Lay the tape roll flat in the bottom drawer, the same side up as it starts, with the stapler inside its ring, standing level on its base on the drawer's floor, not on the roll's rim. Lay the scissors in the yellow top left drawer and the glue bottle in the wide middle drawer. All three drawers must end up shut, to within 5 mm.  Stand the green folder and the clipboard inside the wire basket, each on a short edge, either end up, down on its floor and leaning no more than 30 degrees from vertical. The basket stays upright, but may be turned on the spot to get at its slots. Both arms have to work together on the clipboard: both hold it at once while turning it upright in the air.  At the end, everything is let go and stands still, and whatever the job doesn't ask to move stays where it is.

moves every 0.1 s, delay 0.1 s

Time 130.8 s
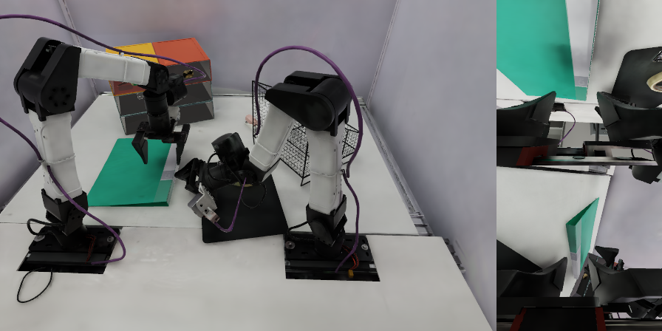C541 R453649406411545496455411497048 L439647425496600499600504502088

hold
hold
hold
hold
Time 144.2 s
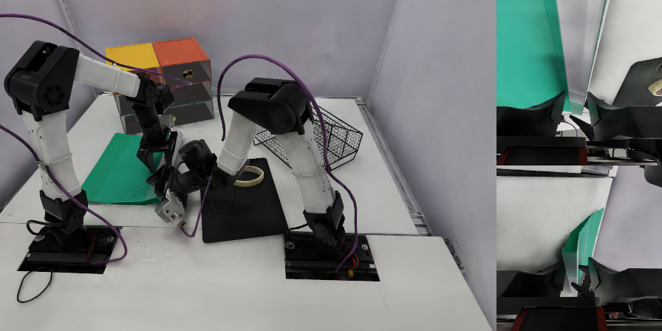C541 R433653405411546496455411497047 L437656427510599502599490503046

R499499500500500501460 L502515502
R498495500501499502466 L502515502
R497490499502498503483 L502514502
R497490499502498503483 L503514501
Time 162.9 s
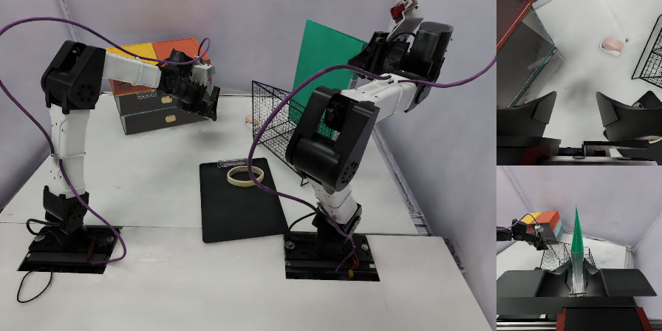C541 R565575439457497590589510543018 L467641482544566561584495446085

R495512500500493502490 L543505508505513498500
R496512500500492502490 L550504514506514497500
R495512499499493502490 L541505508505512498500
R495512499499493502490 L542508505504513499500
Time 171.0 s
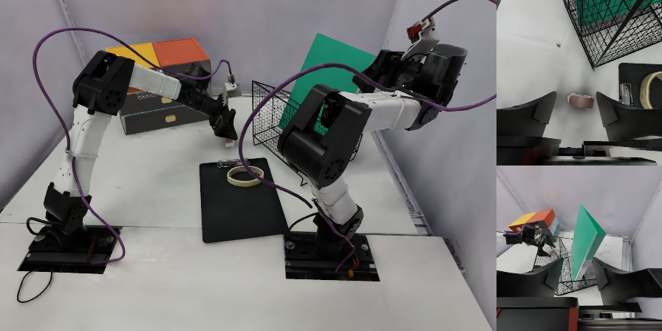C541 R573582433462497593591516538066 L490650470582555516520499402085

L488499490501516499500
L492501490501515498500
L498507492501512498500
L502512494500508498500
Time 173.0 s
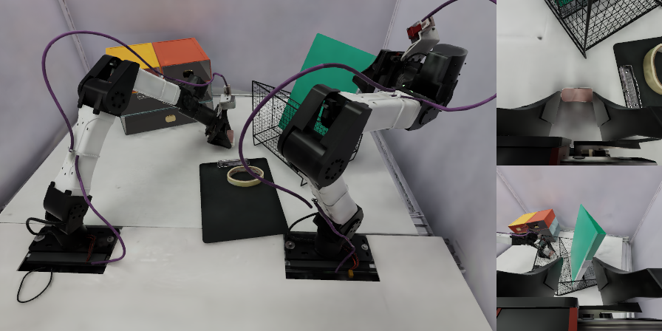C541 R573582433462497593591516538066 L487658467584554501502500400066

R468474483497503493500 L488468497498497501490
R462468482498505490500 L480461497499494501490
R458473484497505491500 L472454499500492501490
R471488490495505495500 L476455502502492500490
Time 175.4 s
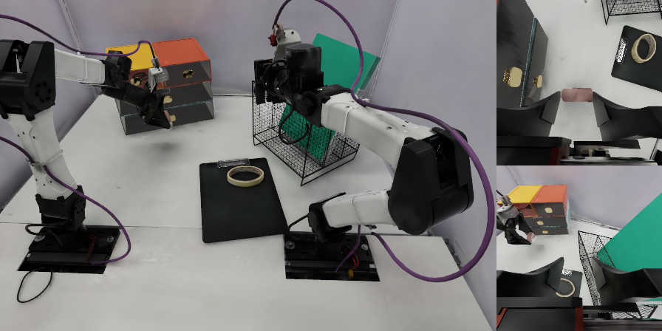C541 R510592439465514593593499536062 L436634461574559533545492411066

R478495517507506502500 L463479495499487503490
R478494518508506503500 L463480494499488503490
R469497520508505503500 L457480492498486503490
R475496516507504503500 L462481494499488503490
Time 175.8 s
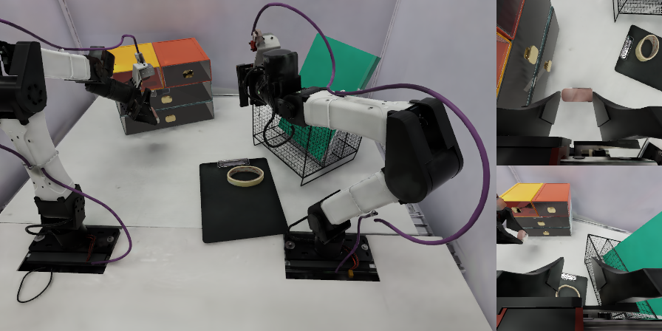C541 R501597443466514593594496535062 L426630461570560539554491417066

R476494516507504504500 L467481494500490503490
R475491517507504505500 L471482494500491504490
R468494520507504505500 L467480495501490504490
R473491517506503504500 L472479497502491504490
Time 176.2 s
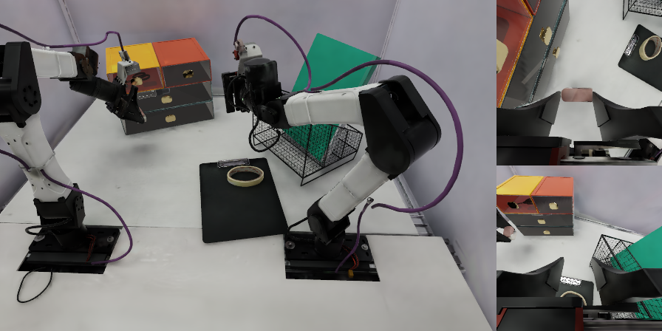C541 R492604447467516593594494534062 L417628459566562543562488422066

R472485518507503505500 L480480499503494504490
R471480520508503507500 L490482501504497503490
R464483524508503507500 L493483502504498503490
R470486519506502506500 L495482503505498503490
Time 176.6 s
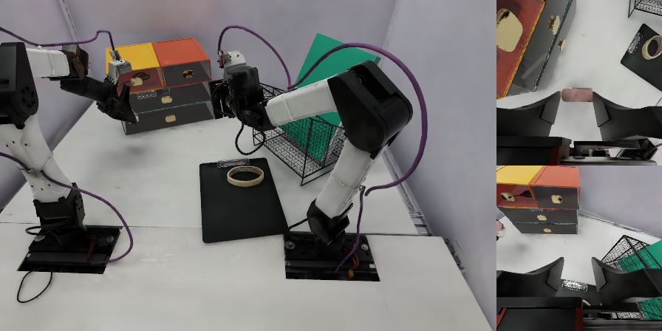C541 R484610452468518593594493534062 L412628458563563545566487426066

R471490518505502506500 L495482504505498503490
R470489519505502506500 L495483504505498503490
R464492523505502507500 L496487504504498502490
R470492519504502506500 L497494502
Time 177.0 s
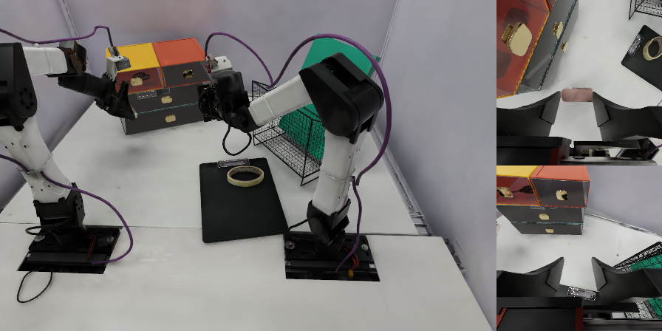C541 R475616456467520592594493535062 L411624458562562548566491426066

R471495518503502505500 L498501500
R471494519503502505500 L499503500
R465496523503501506500 L499503500
R471496518503501505500 L500502500
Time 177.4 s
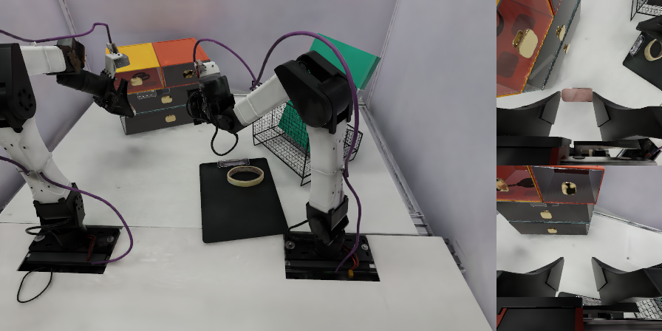C541 R467622461467523592593493535062 L411623459561562549567493426066

R471500517502501504500 L500502500
R468499519502501505500 L500502500
R462501523502501505500 L500502500
R470500517502501504500 L500502500
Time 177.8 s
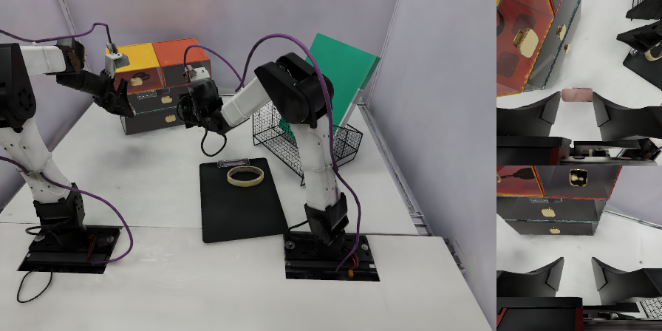C541 R459629466467525591593494536062 L410623459561562549567493426066

R471504516501501503500 L501502500
R470504516500501503500 L501502500
R463505521500500503500 L501502500
R471504516 L501502500
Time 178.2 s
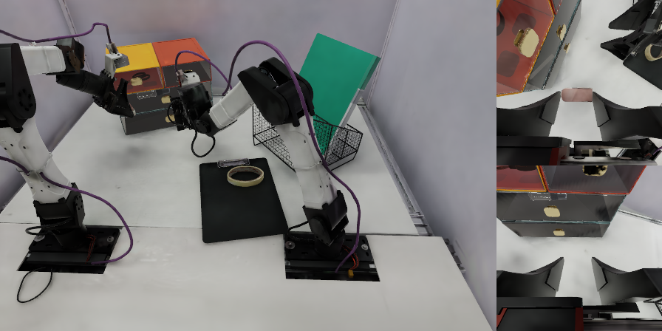C541 R451635471466527590593495536062 L410623459561562549567493426066

R472510514499500501500 L501502500
R471510514498500501500 L501502500
R466508516499500501500 L501502500
R469508513498499501500
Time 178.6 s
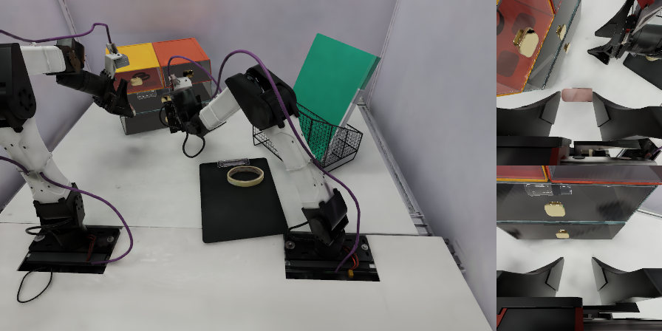C541 R444642477467529590593496536062 L410623459561563549567493426066

R474507509
R478503507
R480499507500499501500
R481496506
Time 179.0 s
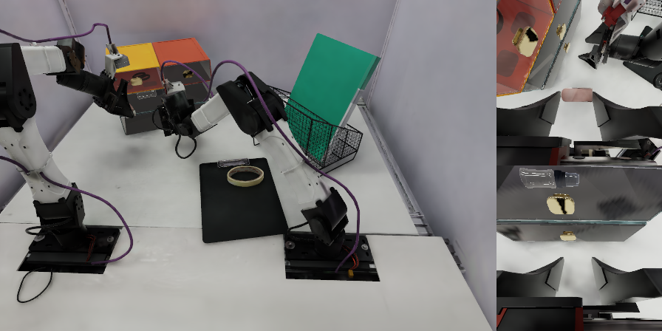C541 R438648480467533589593496536062 L410623459561563549567493426066

R482494505
R483493504500499502500
R484494503
R484494503
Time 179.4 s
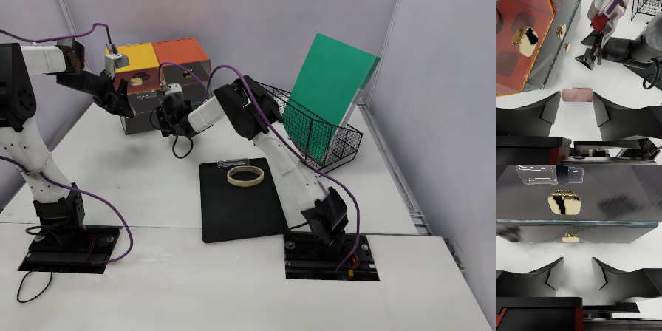C541 R436650482467534588593496537062 L410623459561563549567493426066

R485494503
R486493502
R488490500
R489488500
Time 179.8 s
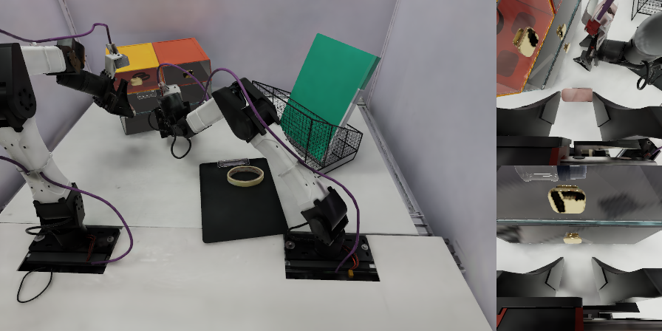C541 R434652483467535587593496537062 L410623459561563549567493426066

R489486500502500502500
R489485500502500503500
R489485500502500503500
R491488500502500502500
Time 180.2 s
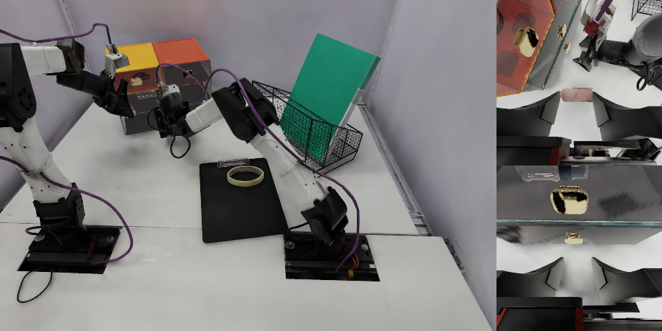C541 R433651482466535587593496537062 L410623459561562549567493426066

R496493500
R500497501
R503501502
R503501502
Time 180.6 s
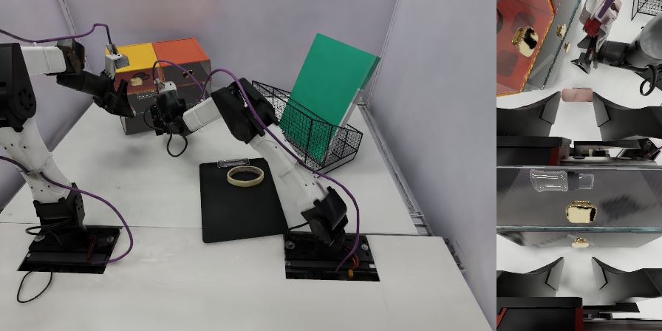C541 R431649482465533587592498538062 L410623459561563549567493426066

R503500502
R503500502
R502500502
R502500501
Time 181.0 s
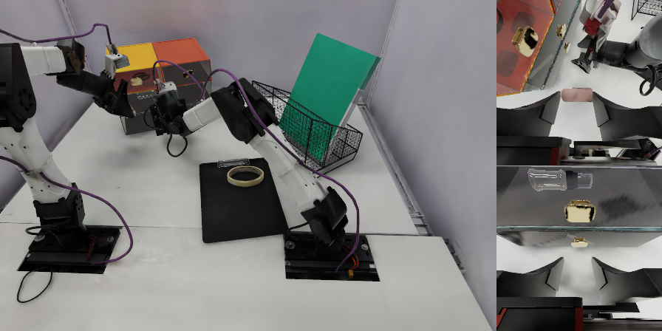C541 R431649482465534588593497538062 L410623459561563549567493426066

R502500501
hold
R499499509
R497498518
R495498521
R496501519
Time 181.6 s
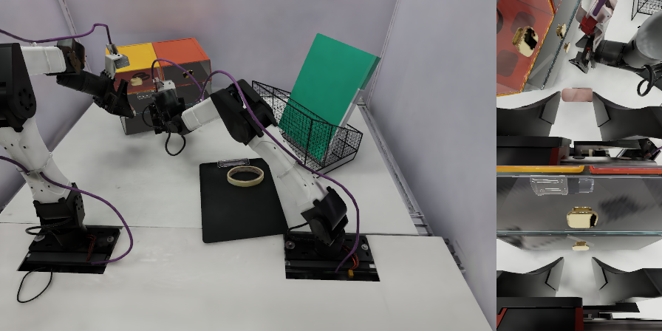C541 R429648484466532588593498537062 L410623459561563549567493426066

R499504515
R497505512
R497505506499497498500
R497504501499497498500
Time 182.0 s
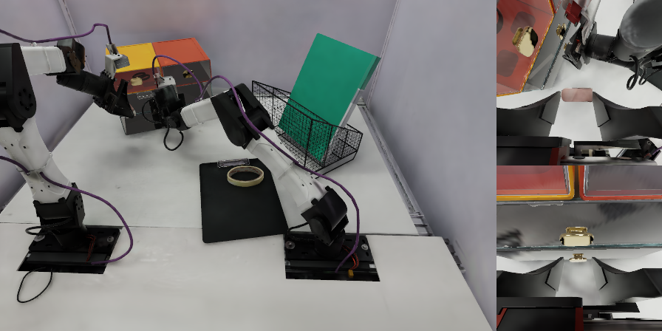C541 R429648490467531589594498535062 L410623459561563549567493426066

R498504498499497498500
R498503499499497499500
R498502499499497499460
R498502499499497499460
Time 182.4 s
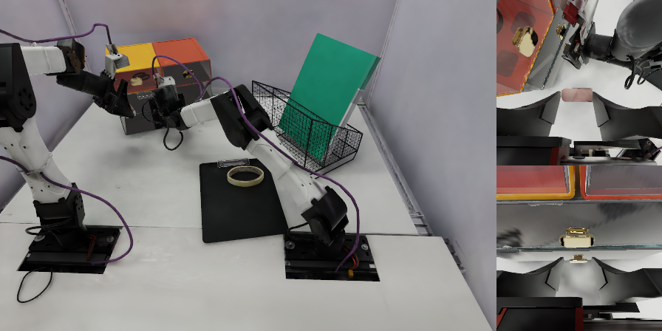C541 R428648490467532589594498535056 L410623459561563549567493426066

R498502499499497499460
R498501499499497499466
R498501499499497499466
R498501499499498499466
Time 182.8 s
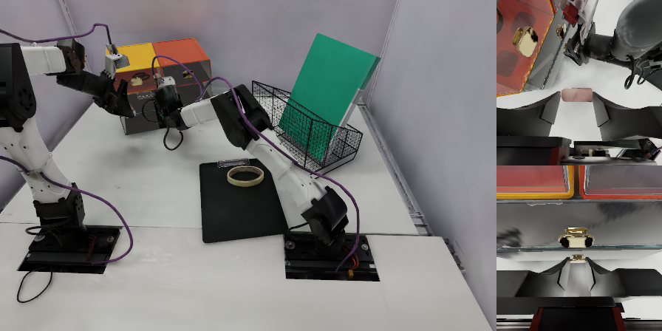C541 R429648491468532589594497535035 L410623459561563549567493426066

R502502488
R506502476
R512503462
R519503454
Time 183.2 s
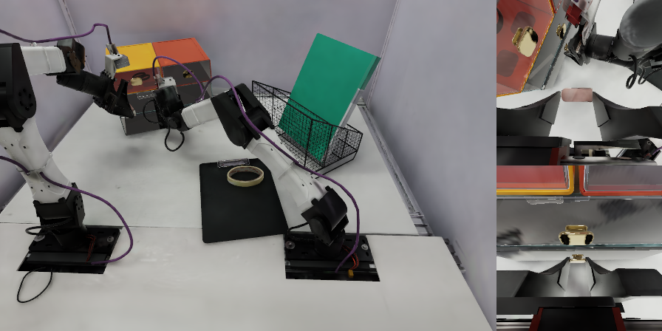C541 R429648489466531589593498536035 L410623459561563549567493426066

R516503460
R517503460
R518503458
R517503461
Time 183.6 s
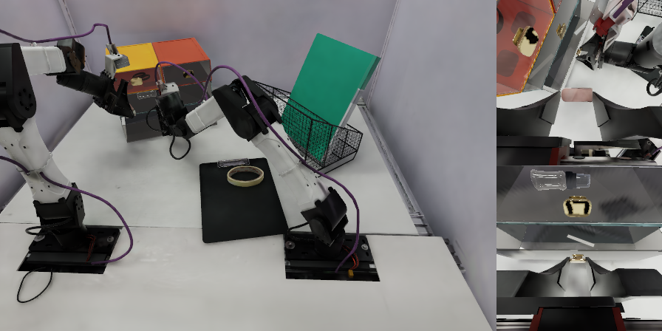C541 R433648478464532588592497538035 L410623459561563549567493426066

R518503458
R518503456
R517503459
R517503460499503500490
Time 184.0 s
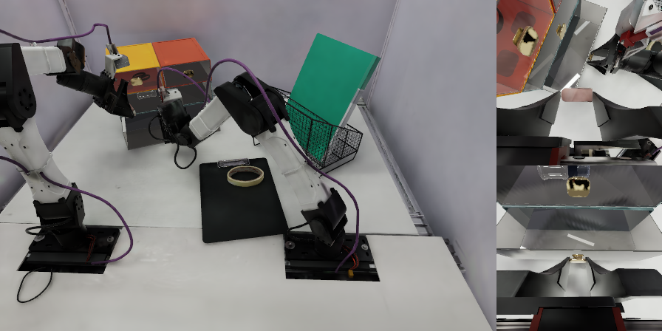C541 R437648468464532588592497539035 L410623459561563549567493426066

R516503463499503500490
R517503462499503499490
R515502467499503499490
R513502471499503499490
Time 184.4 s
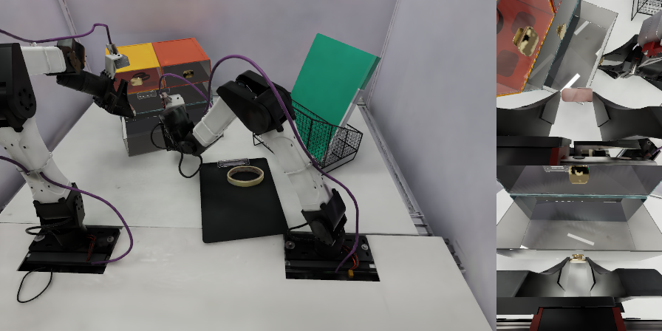C541 R441648459464531588592497539035 L410623459561563549567493426066

R512503474499503499490
R512503475499503499490
R511503477
R510502478
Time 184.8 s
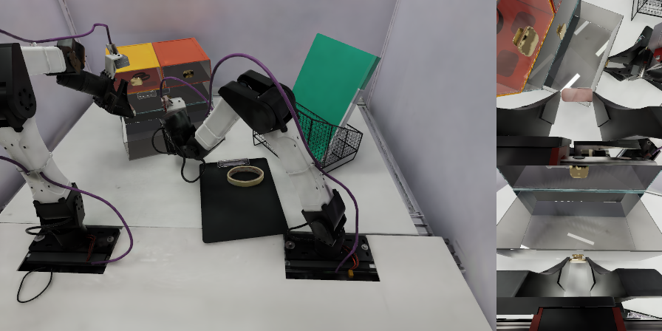C541 R442648455464531588592497539035 L410623459561562549567493426066

R510503478
R510502478
R510502479
R509502482
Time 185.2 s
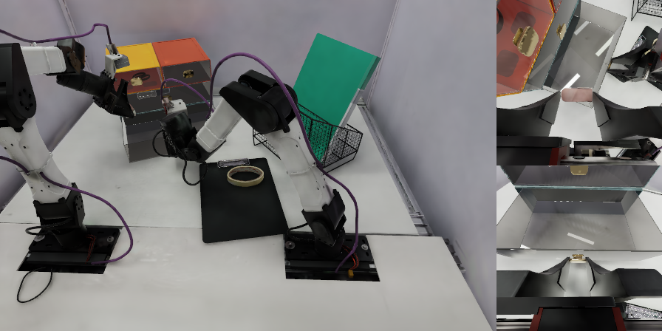C541 R443648452464531588592497539035 L410623459561562549567493426066

R508502485
R507502486
R507502486
R506502488
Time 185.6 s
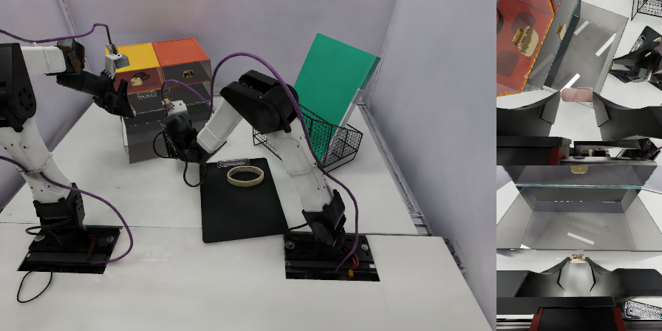C541 R444648450464531588592497539035 L410623459561562549567493426066

R505502493
R504502497
R504502500
R504502501
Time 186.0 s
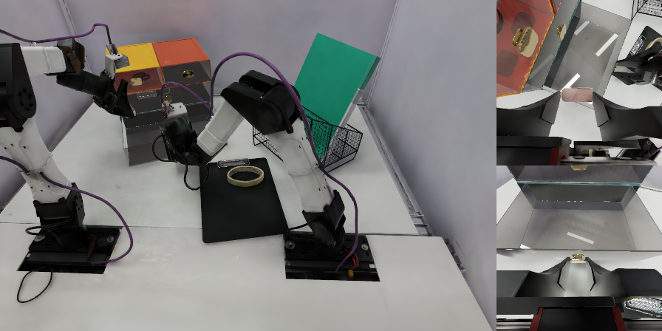C541 R444648448465532588592497538035 L410623459561562549567493426066

R503502501
R503502502
R503502502
R503502502
R503502501
R503502501
R503502501
R503502502
R503502501499501500520
R503502501499501500520
R503502501499501500520
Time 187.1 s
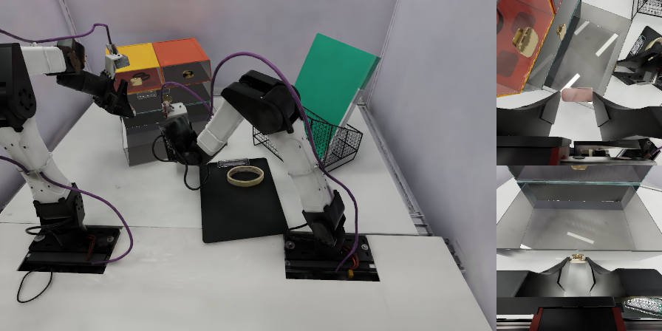C541 R445649447466533588593497537044 L410623459561562549567493426066

R497494504
R492487506504498504500
R491486505504498505500
R490487504504498504500
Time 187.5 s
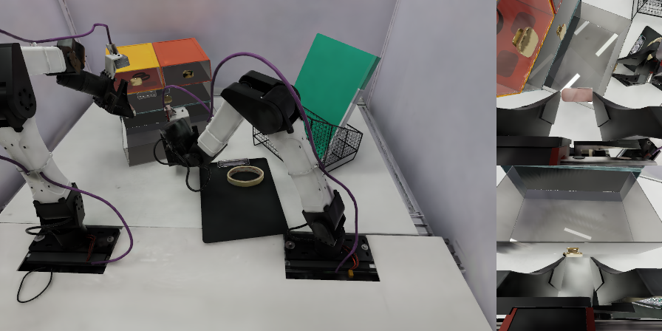C541 R447652446468537587593495536055 L410623459561562549567493426066

R496487491503498504500 L508504500501505500490
R503489478502498503500 L516507501503510499490
R513481470500497506500 L523511502504514498490
R516471465498496509500 L528514503505518498490
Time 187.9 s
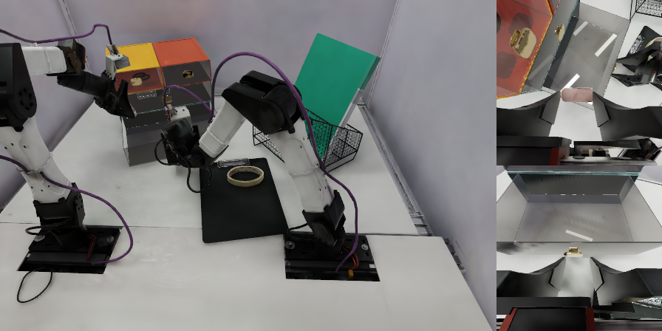C541 R448651444467535588593496537055 L412624459563562548565492425066

R515461469498495514500 L529512503507519498490
R514458473497495516500 L530510505508518498490
R515465471495493515500 L530509506509518498490
R515471470493492514500 L532509507509518497490
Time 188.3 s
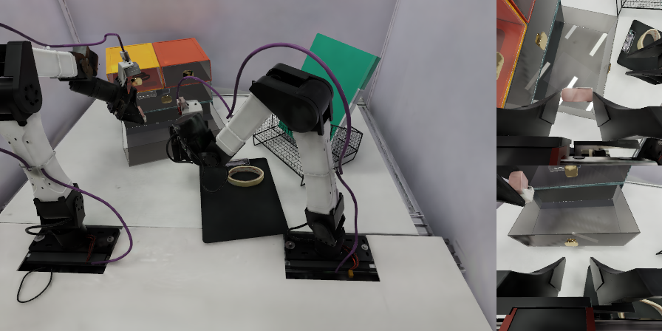C541 R455638436461530587592507539055 L419629459571559539553493415066

R517474468491492513500 L532511511508515498490
R518476468491492512500 L531511516507512498490
R520479468490492511500 L531509521506509499490
R520481468490491511500 L526510521506506499490
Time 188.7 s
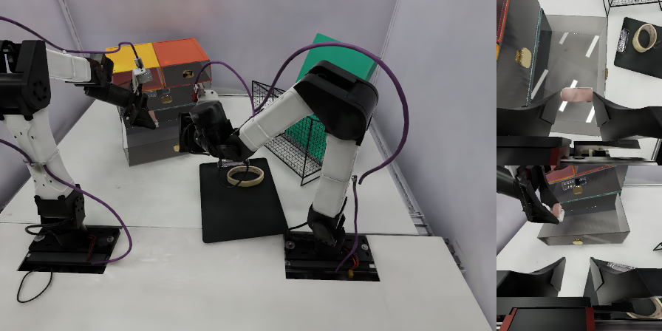C541 R460625428451526583587523544055 L428635460577557530541494409066

R521484468489491510500 L520510522507503499490
R521485468489491509500 L515511521507501499490
R521486468489491509500 L510515517505500499490
R520488467489491508500 L507521510
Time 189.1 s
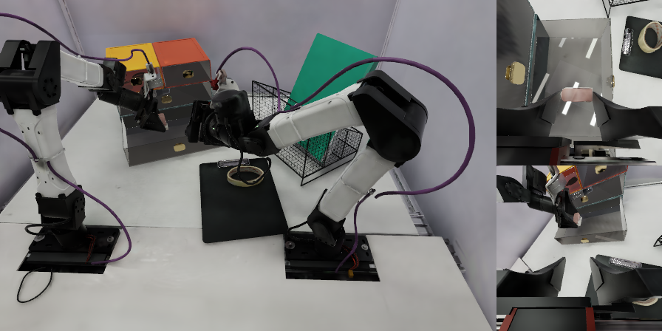C541 R467613421442520579579538548055 L433640465578555529537497407066

R520490467488491508500 L505526505
R520491467488490507495 L504526503
R520492468487490507495 L504524504
R519493468487490507500 L504524505
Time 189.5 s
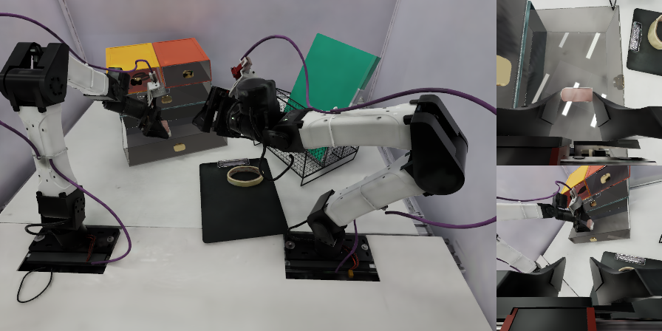C541 R474601413434514574569551551052 L434648466578555529537497407066

R517494467487490506500 L504519505
R516492467487490506500 L504515505
R516488468488490507500 L504511504
R516482469489490508500 L503510503
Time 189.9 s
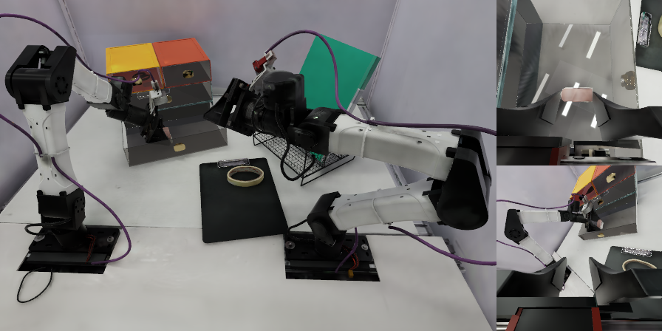C541 R482594405428511569559562551050 L434654466579554529537497407066

R516475469490490510500 L503512502
R510481474491491507500 L503510501
R503492482492493503500 L503507501
R497502489493494499500 L503504501
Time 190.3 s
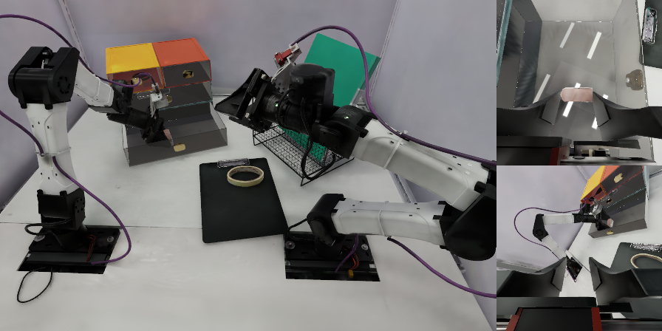C541 R489584398424504565548571551050 L434656467579554530537499407066

R495509494494495497500 L503504500500500501514
R495507496495496497500 L503504500499500501514
R495504496497496498500 L503504499499500501514
R495503497497497498500 L502504499
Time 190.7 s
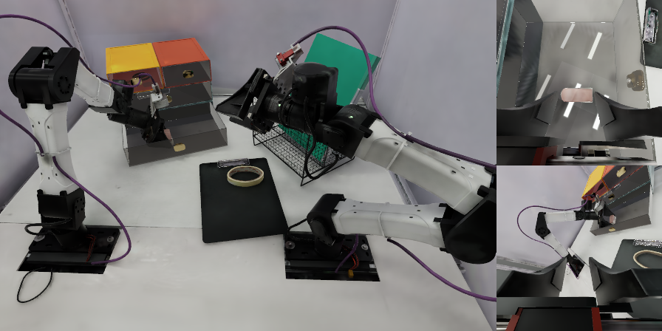C541 R489585396423506563547573550050 L434656467579553530536499407078

R496502498498497498500 L501504499
R498500498 L499504499
R499498499 L499504499
R500498499 L499490499
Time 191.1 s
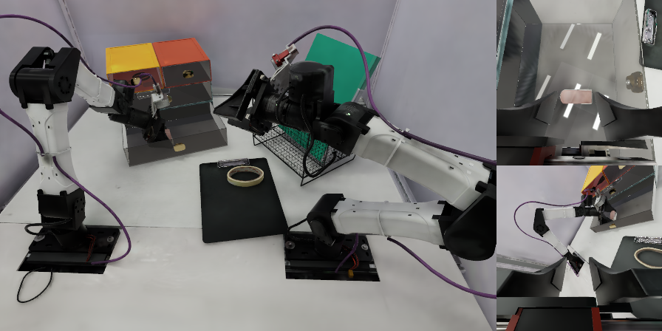C541 R488586396421510561547573550050 L435656467579553530536499407079

R500498500 L499475499
L499461499
L498447499
L498443503503499501500
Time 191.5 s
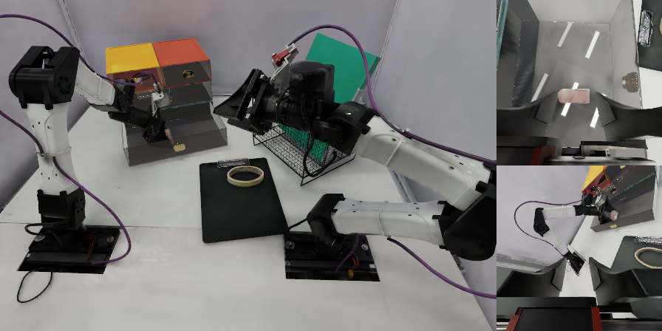C541 R488586396421510560547573550050 L435654466579555528536495407079

L503442496504498500500
L509447487502496501500
L510456483501496501500
L515464475500493501500
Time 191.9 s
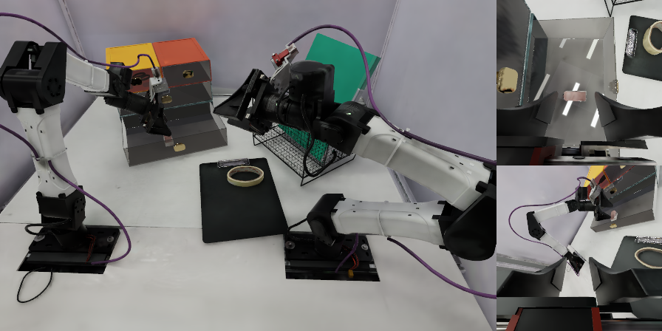C541 R488586396421510560547573550050 L437641465578555530537498407079

L516475469499491501500
L519482464498489501500
L523480468501489501506
L524478474503489501506
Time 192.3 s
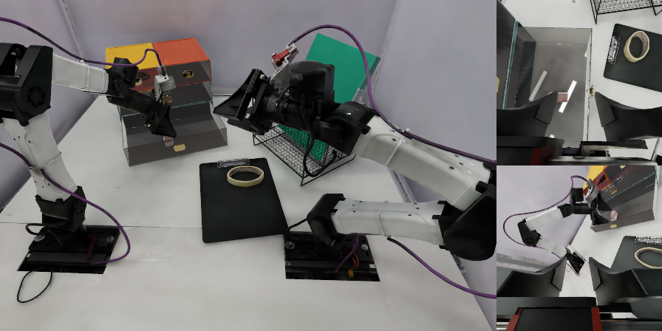C541 R488586396421510560547573550050 L445636453576558530540494409080

L525479477504489501500
L527484480504492501500
L528489481503494502500
L529491483503496502500
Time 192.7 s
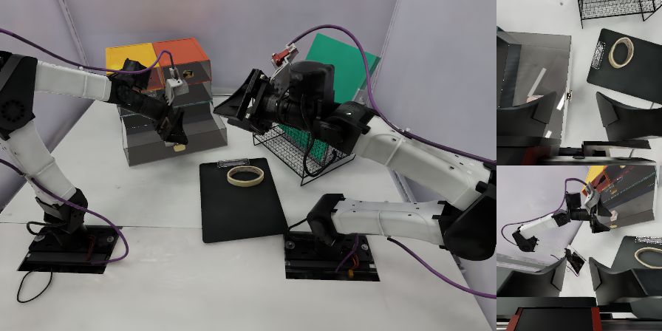C541 R488586396421510560547573550050 L455634442573560532543495410085

L530495486504500502500
L532498488505503502500
L533501490505506502500
L536506491504508502500
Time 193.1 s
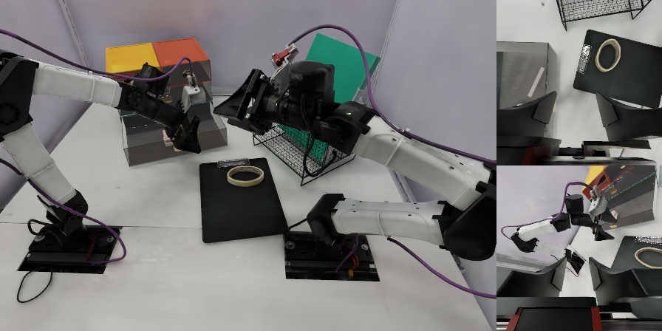C541 R488586396421510560547573550050 L466636433572564527538496408085

L538506493504510502500
L542500496505511501500
L532489505507508498500
L533489504508509498505
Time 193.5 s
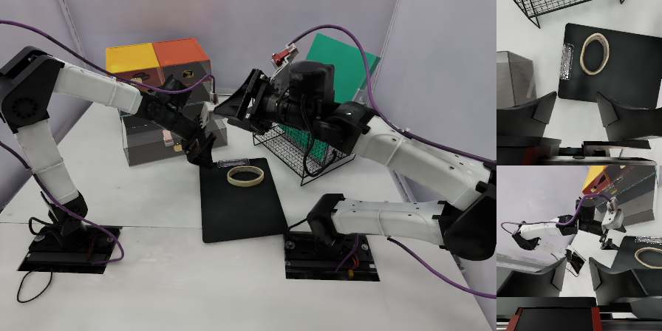C541 R488586396421510560547573550050 L476644426570569515527493404085

L531492502507509498505
L536494500507511499500
L533496498506511499500
L527493501507509499500
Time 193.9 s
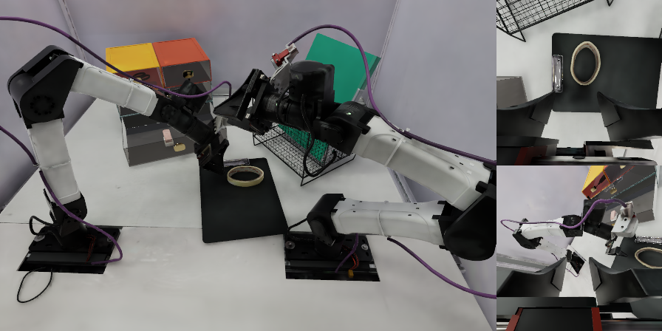C541 R488586396421510560547573550050 L484647423570571509518494402089

L522491503506508498500
L519490504506507498500
L517490504505506498500
L515490503505505498500
